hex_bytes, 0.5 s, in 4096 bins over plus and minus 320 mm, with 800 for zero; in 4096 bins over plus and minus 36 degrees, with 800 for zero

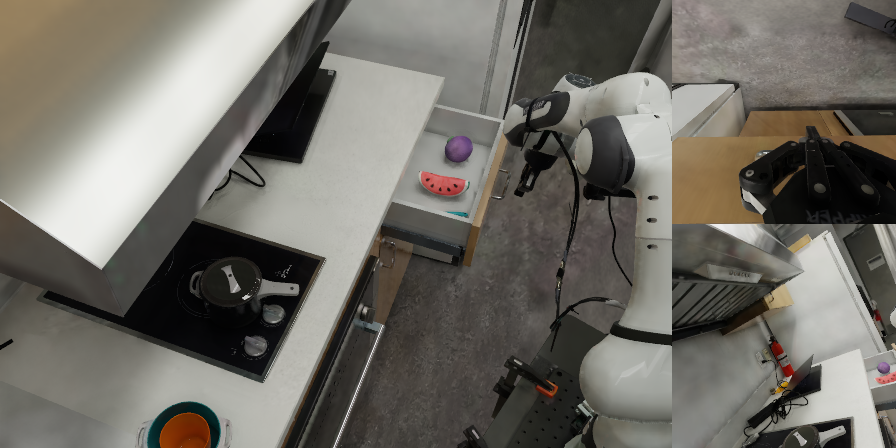R 457 1150 1102, -15 99 3, -36 -3 -93, 0. Camera 1243, 0 76 65, 100 0 0

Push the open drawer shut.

7C67FB82B7F67E67FCFFA
